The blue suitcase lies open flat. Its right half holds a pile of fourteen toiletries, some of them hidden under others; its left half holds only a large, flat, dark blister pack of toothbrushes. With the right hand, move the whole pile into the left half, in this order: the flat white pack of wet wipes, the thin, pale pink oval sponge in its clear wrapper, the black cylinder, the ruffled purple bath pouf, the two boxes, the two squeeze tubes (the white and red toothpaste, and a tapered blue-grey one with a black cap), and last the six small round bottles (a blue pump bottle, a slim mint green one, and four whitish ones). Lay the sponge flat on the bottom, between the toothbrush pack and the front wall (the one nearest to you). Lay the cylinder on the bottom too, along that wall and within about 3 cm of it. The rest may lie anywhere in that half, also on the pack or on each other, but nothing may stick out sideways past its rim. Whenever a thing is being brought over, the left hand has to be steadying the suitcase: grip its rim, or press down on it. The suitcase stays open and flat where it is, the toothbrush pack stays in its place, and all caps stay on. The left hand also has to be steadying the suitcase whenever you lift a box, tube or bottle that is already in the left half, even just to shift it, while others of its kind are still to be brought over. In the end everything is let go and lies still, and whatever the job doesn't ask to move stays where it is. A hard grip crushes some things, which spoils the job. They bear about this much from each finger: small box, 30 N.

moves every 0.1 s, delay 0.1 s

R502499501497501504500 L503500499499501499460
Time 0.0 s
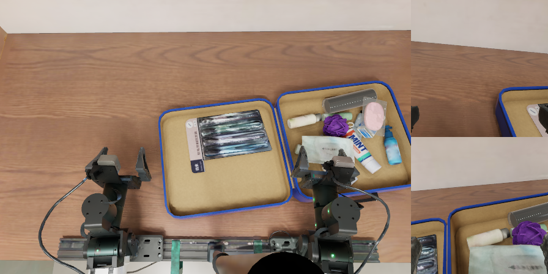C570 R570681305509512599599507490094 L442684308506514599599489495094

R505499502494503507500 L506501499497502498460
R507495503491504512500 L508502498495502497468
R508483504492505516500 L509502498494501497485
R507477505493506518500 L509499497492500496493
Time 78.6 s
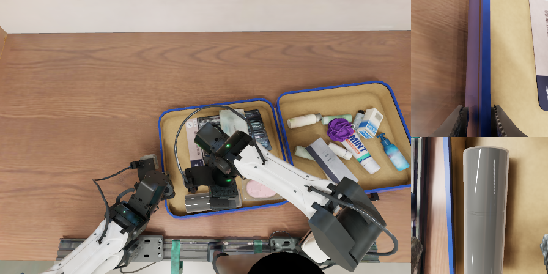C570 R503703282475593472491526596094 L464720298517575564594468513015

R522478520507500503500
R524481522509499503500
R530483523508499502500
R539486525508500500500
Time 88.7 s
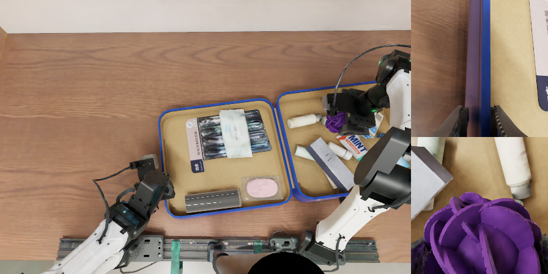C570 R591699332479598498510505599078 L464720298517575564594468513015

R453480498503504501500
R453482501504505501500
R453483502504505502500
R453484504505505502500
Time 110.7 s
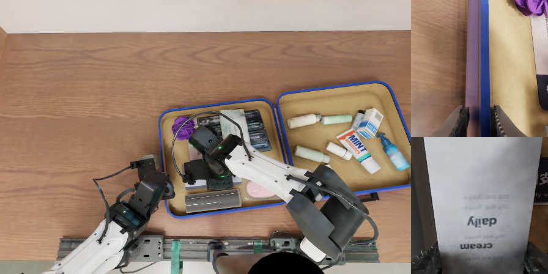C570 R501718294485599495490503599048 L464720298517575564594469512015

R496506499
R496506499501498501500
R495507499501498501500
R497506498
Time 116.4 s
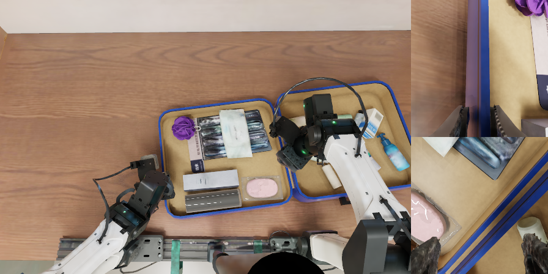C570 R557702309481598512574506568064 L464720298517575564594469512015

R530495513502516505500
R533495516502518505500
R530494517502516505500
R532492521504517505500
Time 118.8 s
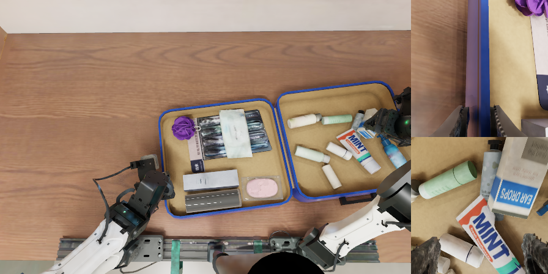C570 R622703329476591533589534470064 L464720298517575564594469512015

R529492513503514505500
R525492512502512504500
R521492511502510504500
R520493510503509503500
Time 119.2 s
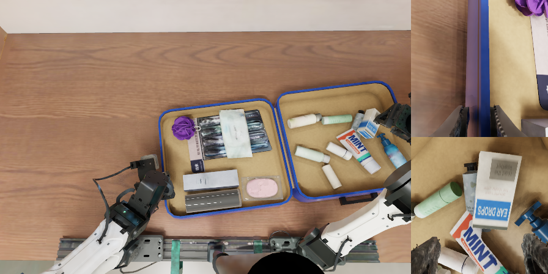C570 R629703331476591535583538459064 L464720298517575564594469512015

R518494508503508503500
R518493507503507503500
R516493507503506502500
R515493507503506502500
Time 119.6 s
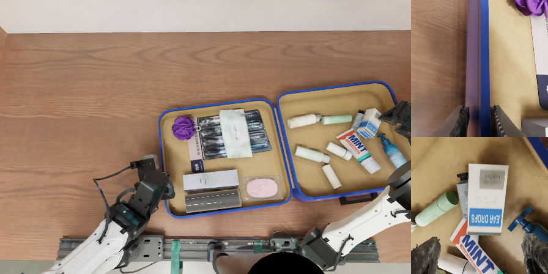C570 R632703332475590536580540455064 L464720298517575564594469512015

R515493507502507503500
R515494507502506503500
R513494506502505502500
R510495505502504501500
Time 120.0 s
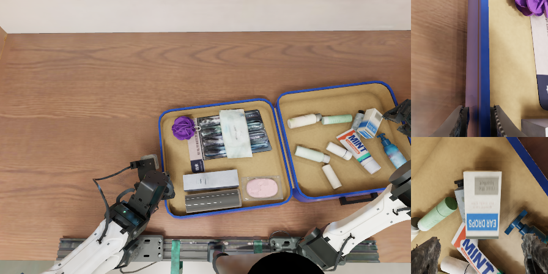C570 R634703333474589536576542451064 L464720298517575564594469512015

R509494505503503500500
R509494505503502500500
R509494505503502500500
R507495503
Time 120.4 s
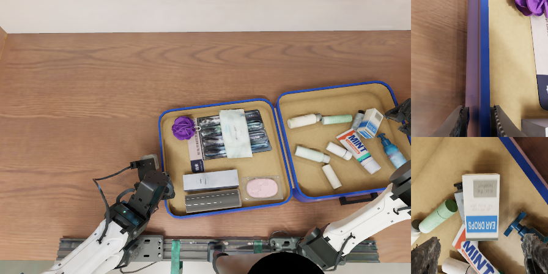C570 R635702334474589538576543451064 L464720298517575564594469512015

R503498501
hold
hold
hold
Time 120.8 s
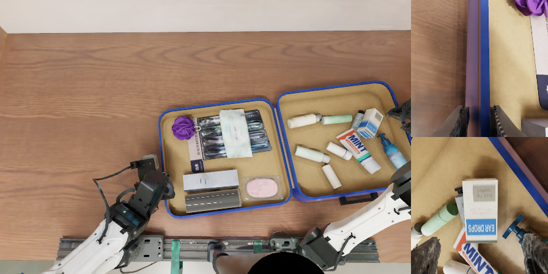C570 R636701334474588539575544450064 L464720298517575564594469512015

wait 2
R494508500499499500500
R487517501498498500500
R481530502497497500500
R476537500495497501500
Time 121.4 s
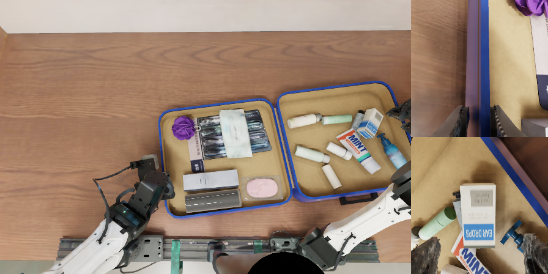C570 R636705335475588540575544451064 L464720298517575564594469512015

R477528500495497501500
R482525500496498500500
R488525500497499498500
R488524498496500499500
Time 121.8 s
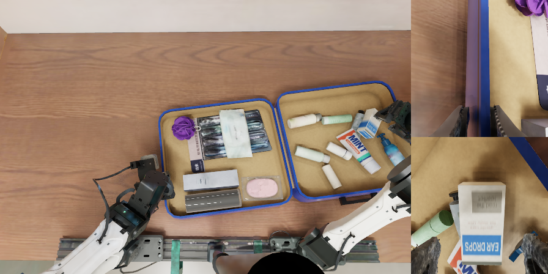C570 R632712337475588540577543453064 L464720298517575564594469512015

R487523498495500499500
R488522498496499499500
R489521497496499500500
R489518495495499500500
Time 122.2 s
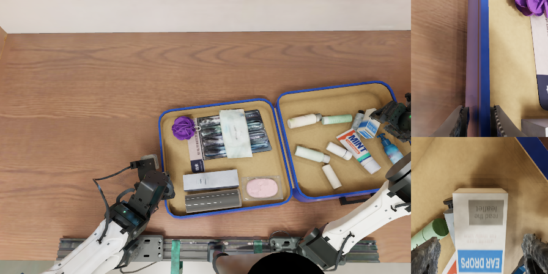C570 R631715339476588540577542452064 L464720298517575564594469512015

R490518496496499500500
R490518497496499500500
R489518496496499500500
R489518496496499500500
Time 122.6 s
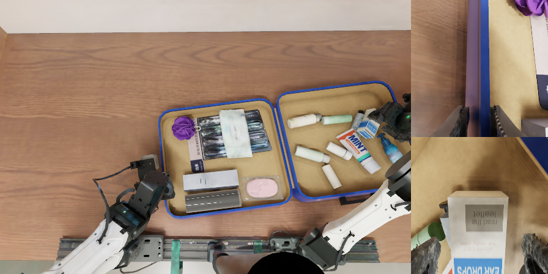C570 R631717339477588541577542452064 L464720298517575564594469512015

R490518497496499499500
R491516495496500500500
R492516494496500500500
R493515493496500500500
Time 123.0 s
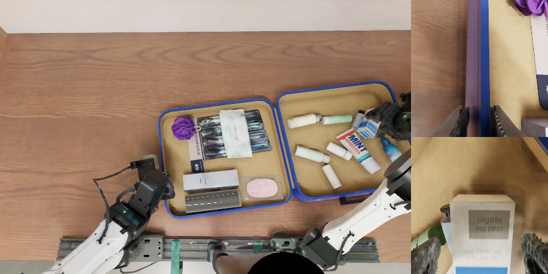C570 R630718340477588541577542453064 L464720298517575564594469512015

R493514492495499500500
R493514492495499500495
R493514492496499500495
R494512494496500500494
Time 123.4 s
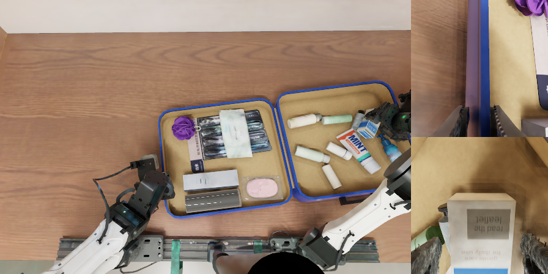C570 R629720339477589540577542452059 L464720298517575564594469512015

R496506496497500500494
R499502499499500499494
R499500499500500500494
R499500500500500500494
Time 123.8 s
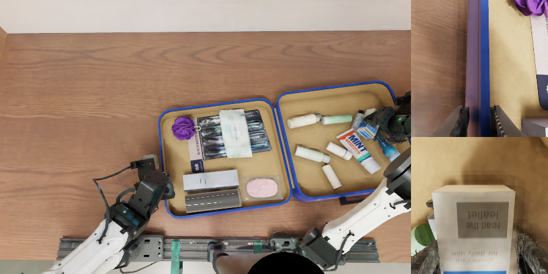C570 R628722338477590538577541451051 L464720298517575564594469512015

R499499500500500500494
R499498501500500500494
R500498501500500500494
R500498501501500500494
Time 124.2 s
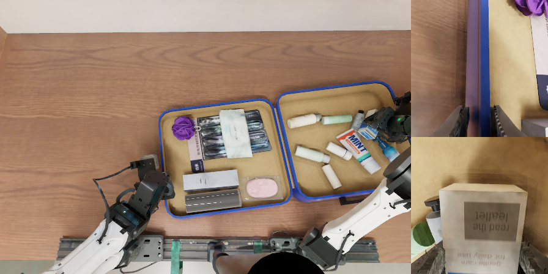C570 R628722338477590537577540451042 L464720298517575564594469512015

R500498501501500500494
R500498501501500500494
R500498500500500500495
R500498501500500500495
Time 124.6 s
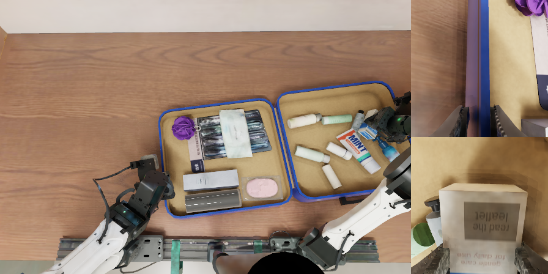C570 R628722338477590537577540451038 L464720298517575564594469512015

R500498501
R500498501501500500507
R500498501
R500498501
hold
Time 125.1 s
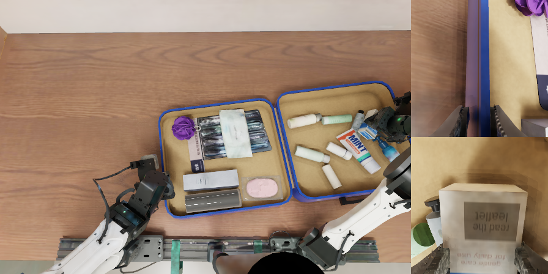C570 R628722338477590538577540451038 L464720298517575564594469512015

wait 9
R504492501501500499500
R508485502502499498500
R514473502503500497500
R520461504505500495500
R526445506507499493500
R531433504508499491500
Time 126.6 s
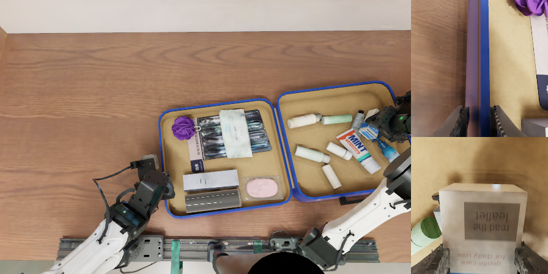C570 R629717337475590535576541450038 L464720298517575564594469512015

R514439500507497492500
R493452496504495494500
R476464491501494498500
R477477492500495499500
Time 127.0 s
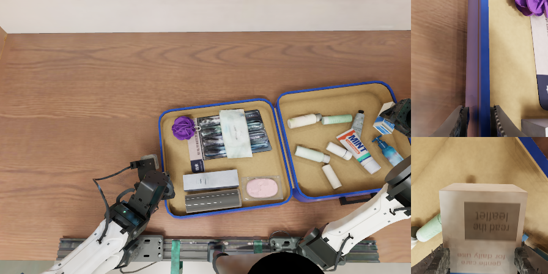C570 R629703336477590538579540453038 L464720298517575564594469512015

R470487493499494498500
R464492492498493497500
R462492493498493496500
R463491495499493494500
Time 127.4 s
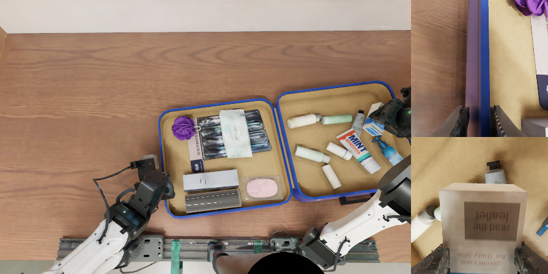C570 R616701334473590534582540458038 L464720298517575564594469512015

R464492496499493493500
R463495495499494493500
R475496496499496494500
R475496496499497493500
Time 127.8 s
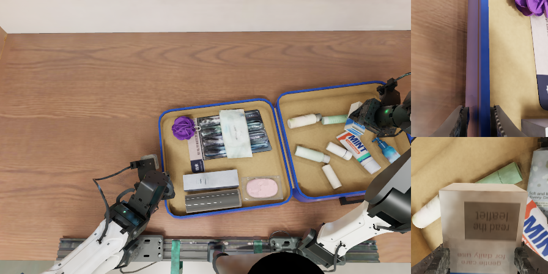C570 R603700333474591532587537466038 L464720298517575564594469512015

R473496498500496491500
R465496498500495490500
R464495498500494490500
R465496497499495491500
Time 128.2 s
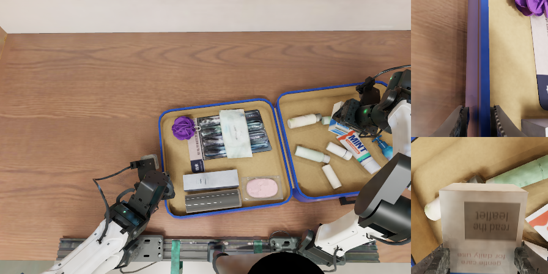C570 R590699334478592531591531474038 L464720298517575564594469512014

R466498497498496491500
R479498498499498492500
R479498498499498492500
R475498498500498492500
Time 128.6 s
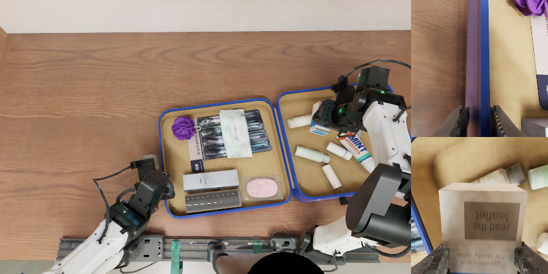C570 R578699333480594528595526480038 L464720298517575564594469512014

R466497498500496492500
R477496498500498493500
R479496499500499493500
R476497499500498492500
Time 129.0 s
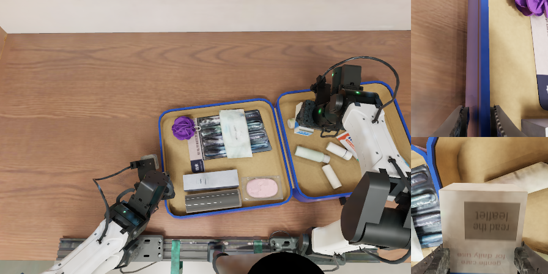C570 R566699333482595526597522486038 L464720298517575564594469512014

R467498499500496491500
R478497500501498493500
R480496501501499493500
R476496502501498492500
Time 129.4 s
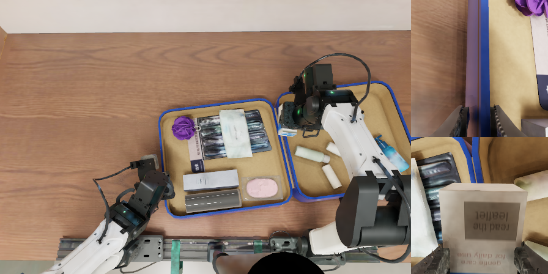C570 R554700332484596523598518493038 L464720298517575564594469512014

R468495503501496491500
R477495505501498493500
R479495509502499493500
R475497510501498492500
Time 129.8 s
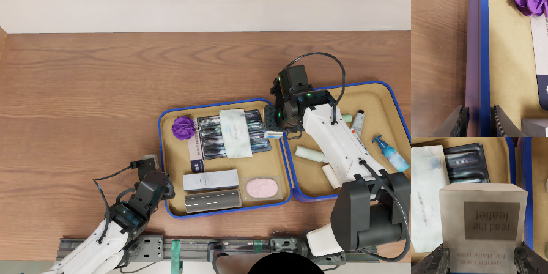C570 R543699331486596522599514500038 L464720298517575564594469512014

R466498508500496492500
R476498509501498493500
R477502509501499493500
R475506508501498492500
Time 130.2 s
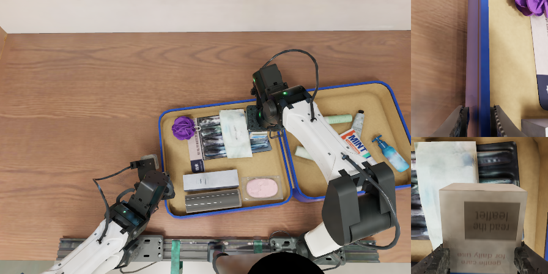C570 R532699331489597520599510507038 L464720298517575564594469512014

R468509507500496491500
R475516505499497491500
R485520506500499492500
R494519507501500492500
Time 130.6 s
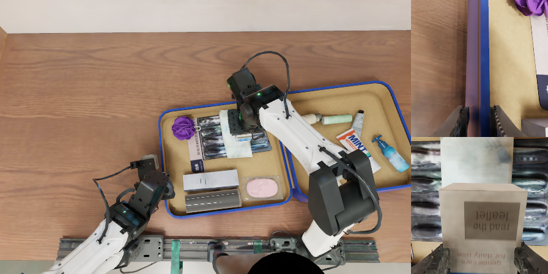C570 R521705329493599515599505513038 L464720298517575564594469512014

R499518509502501494500
R502517508502501494500
R505518506501502495500
R507517502500502494500
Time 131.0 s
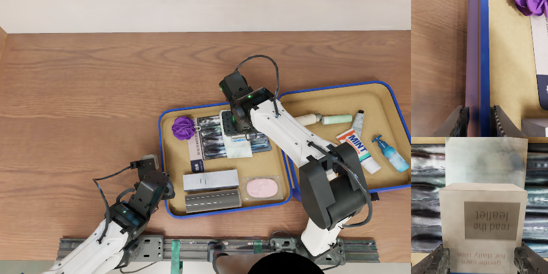C570 R519708331493598518599504513038 L464720298517575564594469512014

R507518501500501494500
R506517503500501495500
R506518503500501495500
R507516502500501495500
